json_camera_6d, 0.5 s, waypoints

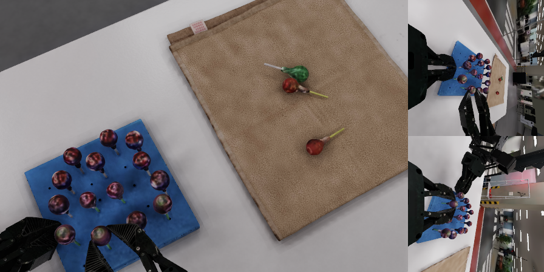R -132 137 672, -63 -45 63, 72 -65 25, 25. L -215 134 727, 52 -29 81, 74 63 -25, 0. Camera 745, 0 -41 -91
{"right": {"position": [-0.132, 0.137, 0.672], "rotation": [-0.298, -0.610, -0.734, 0.717, -0.651, 0.250], "gripper": 0.025}, "left": {"position": [-0.215, 0.134, 0.727], "rotation": [0.437, -0.723, -0.535, 0.737, 0.629, -0.247], "gripper": 0.000}}

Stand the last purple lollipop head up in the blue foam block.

{"right": {"position": [-0.134, 0.138, 0.677], "rotation": [-0.312, -0.612, -0.727, 0.714, -0.655, 0.245], "gripper": 0.000}, "left": {"position": [-0.218, 0.148, 0.738], "rotation": [0.438, -0.745, -0.503, 0.743, 0.615, -0.264], "gripper": 0.000}}
